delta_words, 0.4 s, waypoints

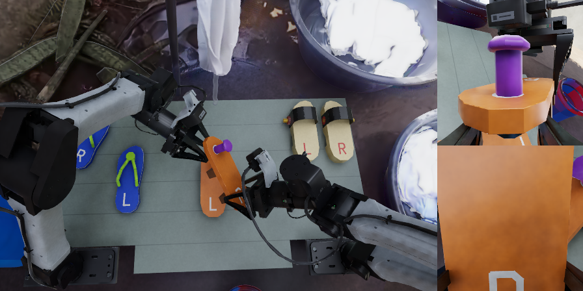R 59 660 100, -81 57 12, 53 64 56, 70. L -13 621 191, 84 26 -48, -33 -47 -82, 44. Camera 883, 2 95 31, 100 -2 0

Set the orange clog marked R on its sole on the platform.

R right 4 up 9 tipaway 2 ccw 2 tipleft 2 close 41 L left 25 up 4 away 16 tipaway 3 tipright 1 open 1
